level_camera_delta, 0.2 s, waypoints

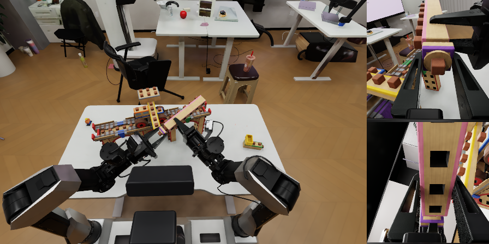R -21 498 398, -66 -22 72, 0 96 29, 31. L -76 509 357, 75 -20 63, 66 21 -72, 31. Camera 804, 1 78 63, 100 -1 0

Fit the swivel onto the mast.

R498500498500500500469 L498502502500500500469
